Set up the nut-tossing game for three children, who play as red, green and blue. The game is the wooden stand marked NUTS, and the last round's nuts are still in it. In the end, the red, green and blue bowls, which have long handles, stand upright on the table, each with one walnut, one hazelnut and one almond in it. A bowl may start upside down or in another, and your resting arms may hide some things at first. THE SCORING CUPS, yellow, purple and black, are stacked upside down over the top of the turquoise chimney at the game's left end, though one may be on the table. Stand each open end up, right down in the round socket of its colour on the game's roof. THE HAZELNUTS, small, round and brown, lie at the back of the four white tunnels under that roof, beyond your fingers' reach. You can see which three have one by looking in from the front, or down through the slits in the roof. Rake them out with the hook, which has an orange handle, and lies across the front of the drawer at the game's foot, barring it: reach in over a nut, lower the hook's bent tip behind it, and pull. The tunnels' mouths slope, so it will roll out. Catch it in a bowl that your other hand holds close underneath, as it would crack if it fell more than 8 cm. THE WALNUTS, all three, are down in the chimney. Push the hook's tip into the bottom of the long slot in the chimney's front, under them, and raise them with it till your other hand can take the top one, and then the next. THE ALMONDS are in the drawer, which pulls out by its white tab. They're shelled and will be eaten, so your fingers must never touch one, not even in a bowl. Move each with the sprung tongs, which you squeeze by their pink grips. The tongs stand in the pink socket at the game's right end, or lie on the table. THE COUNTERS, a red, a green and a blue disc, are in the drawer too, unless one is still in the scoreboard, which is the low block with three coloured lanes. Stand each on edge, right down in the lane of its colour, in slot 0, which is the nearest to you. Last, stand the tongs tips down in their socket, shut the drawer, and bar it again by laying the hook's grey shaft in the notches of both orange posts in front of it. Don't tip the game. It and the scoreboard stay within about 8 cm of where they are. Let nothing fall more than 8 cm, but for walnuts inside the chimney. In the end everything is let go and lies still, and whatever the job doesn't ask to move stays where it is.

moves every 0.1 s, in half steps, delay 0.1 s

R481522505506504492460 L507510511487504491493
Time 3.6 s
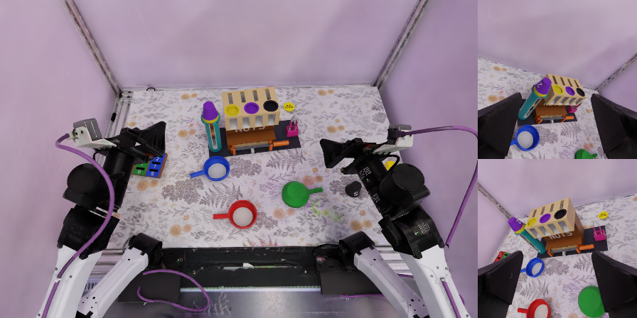C560 R558650349471499596586544527087 L444637349513486598584449481086

R461544508511508485460 L513520521474506480493
R465540509513510485465 L513518521477506481495
R480532509513516486492 L516508517478508477500
R500514516517526492495 L516494506484512475500
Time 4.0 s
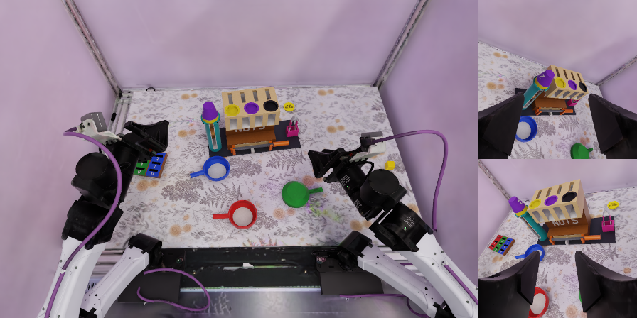C560 R549661349466503594588536531042 L446644354513499599581442489080

R481530513514520490500 L514482505485510471500
R461548508511510487500 L515482509482510469500
R460552512509512485500 L521488509480512470500
R460548512509512485500 L521492509478512470500
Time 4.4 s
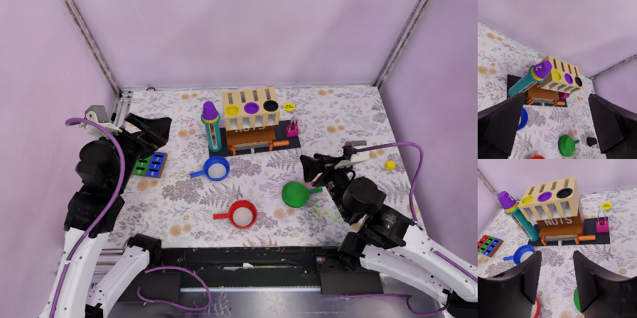C560 R543669349468503595591529530041 L447646357515508599574433494080

R454542507510506489500 L518490508481512472500
R450540504508502492500 L520486507481512472500
R447540503509500494500 L520484507483512471500
R459522502508502498500 L517478502488510478500
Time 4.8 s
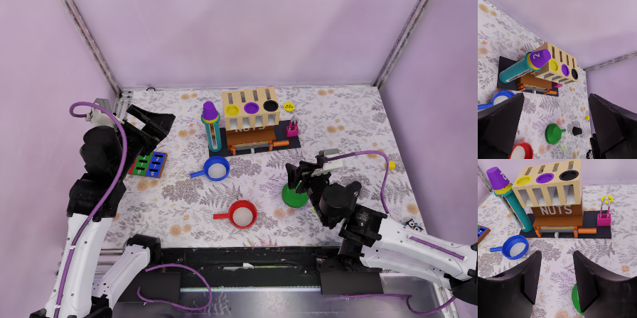C560 R535681350468506594593519531041 L449650360519520596565424503080

R459526502507500496500 L515478502490508478500
R459528500507502496500 L515476502490508476500
R451544500508500492500 L514476507488508474500
R461534499507500494500 L511474503491508480500
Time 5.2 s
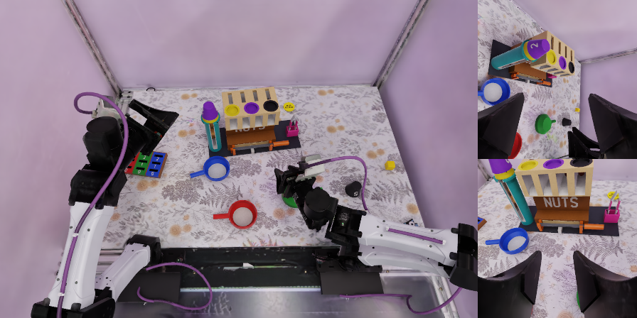C560 R526690349466508594594512533041 L451653363525529592557418511080

R461538499506500492500 L514478505489508480500
R461534499506500492500 L516478504488508478500
R452536497507500494500 L516476506488508474500
R460534497504500493500 L513472503492508477500
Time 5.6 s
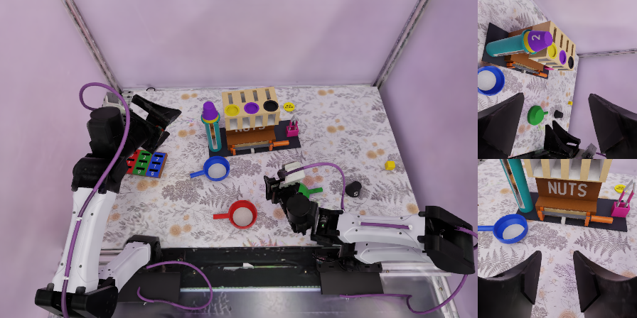C560 R519702349465512593594502535041 L453656366530538588550415520080

R479512499 L516478508486510475500
R494484499508502508500 L520482514480510470500
R498474500507504511500 L524484521473512463500
R502482500506504507500 L524492523470512460500
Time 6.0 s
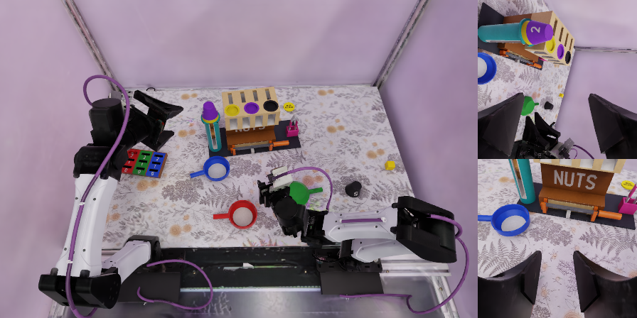C560 R516705349465512593593499536041 L455658369536545582540413530080

R502488500 L526492520467512459500
R501490498 L527488518469514458500
R501492498 L529484518469514458500
R502496500 L527484518469514458500
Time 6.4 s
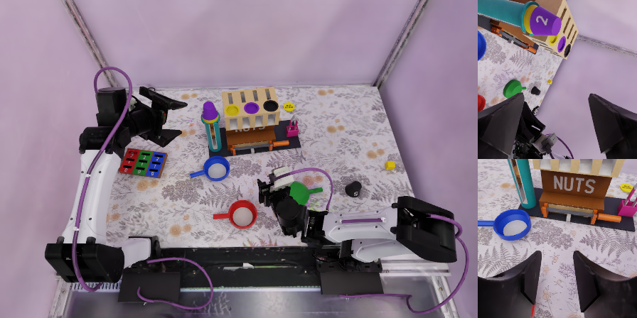C560 R516704349465510593594500535041 L458663374546553571528415545080

L527486518467512459500
L526486520467512459500
L526486520467512457500
L524484521467512457500
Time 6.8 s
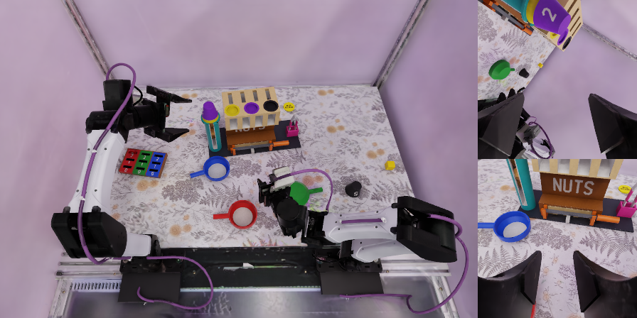C560 R516703349466509594594501534041 L462667379560557557514423563080

L523484519466512455500
L523482519466512455500
L523480519466512455500
L522480521464512455500
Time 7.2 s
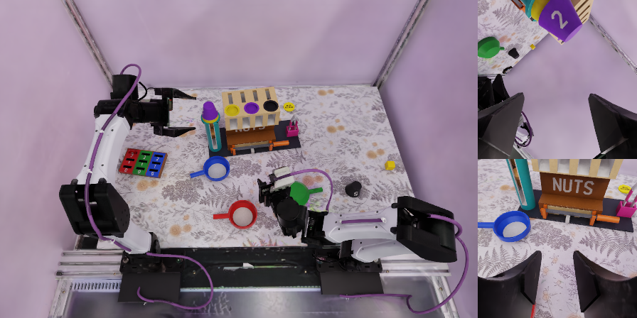C560 R516703349466510594594500534041 L465671383570556544505434575080

L522478521464512455500
L520478522464512453500
L519480520462512454500
L519478520461512452500
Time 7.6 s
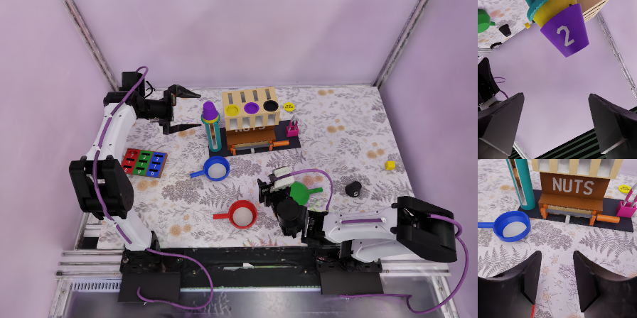C560 R516703349466510594594500534041 L468675388580551531498450587080

L518478522461512452500
L520478522461512452500
L520476522461512452500
L522474521459512450500
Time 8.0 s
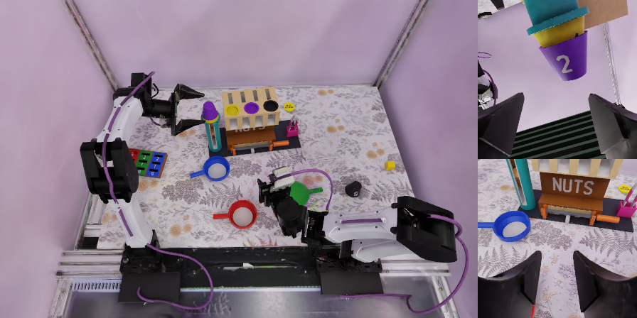C560 R516703349466510594594500534041 L471680395590540518494472596080

L522470521460512448500
L522468523460512448500
L518476514471512456500
L511482510481508465500
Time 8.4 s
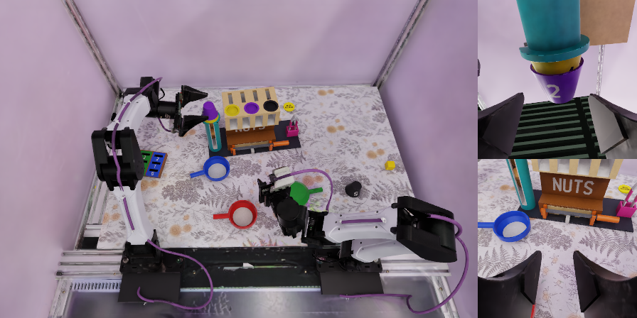C560 R516703349466510594594500534041 L474683399596526508494492599080

L502486501489506474500
L500484498495504479500
L500492498496504483500
L500494498496504484500
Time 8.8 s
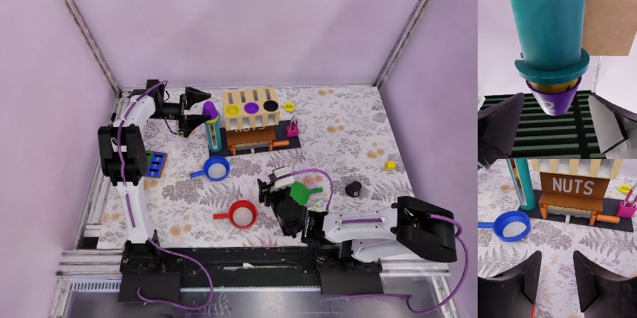C560 R516703349466510594594500534041 L475685400597521506495495600080

L501498496494504485500
L500496492497502486500
L500494490497502486500
L498496490497502486500
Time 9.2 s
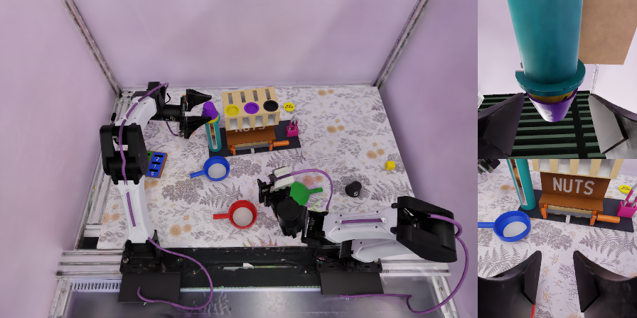C560 R516703349466510593594500534041 L475688400598521505495497600080

L498482492499502488500
L499478494499502488500
L498478492497502488500
L500478492497502488500
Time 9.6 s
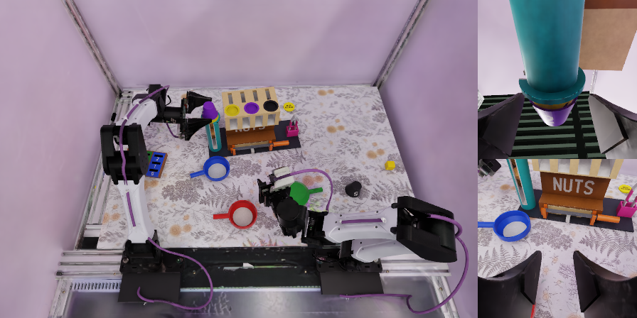C560 R516703349466510593594500534041 L475689400598521506495497600080

L498478492497502486500
L500478492497502486500
L498476492497502488500
L501478494498502492500
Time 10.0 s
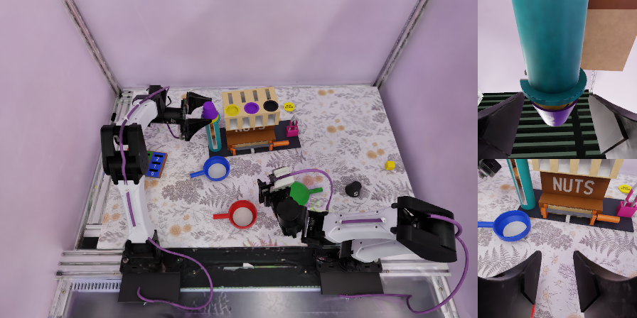C560 R516703349466510593594500534041 L475689400598518505495499600080

L499480496
L499486496
L500488498
L500490500
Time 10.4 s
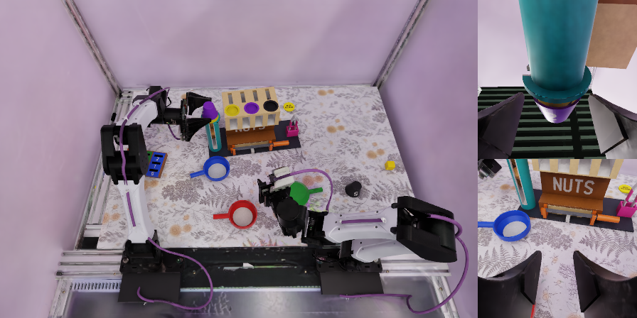C560 R516703349466510593594500534041 L475688399599516504496501600080

L500490502
L500490502506500501500
L500492502506500501500
L500496500
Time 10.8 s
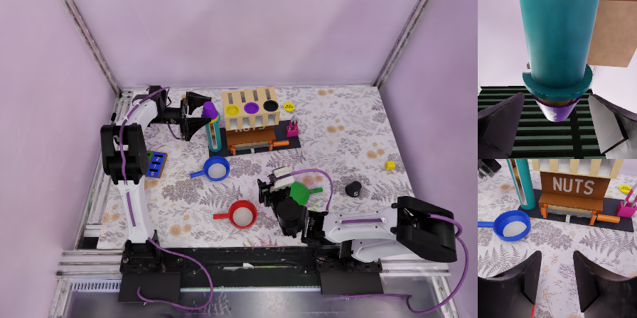C560 R516703349466510593594500534041 L475687399599516504496501600080

L500496500
L500496500
L500496500
L500496500
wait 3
